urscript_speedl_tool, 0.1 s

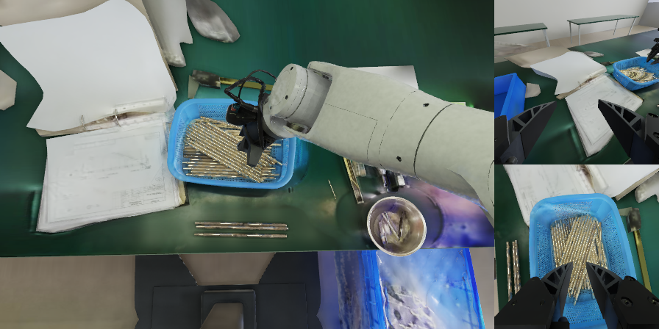R -2 654 235, -40 91 9, 21 -1 98, 23. L -492 541 112, 29 57 77, 93 4 -38, 80. Camera 769, 0 96 26, 100 0 0

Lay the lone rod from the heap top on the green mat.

speedl(in_tool([-0.017, 0.146, 0.136, -0.11, -0.11, 0.18]), a=5) # right
rq_move(183) # right
speedl(in_tool([0.000, 0.000, 0.000, 0.00, 0.00, 0.00]), a=5) # left
rq_move(0) # left
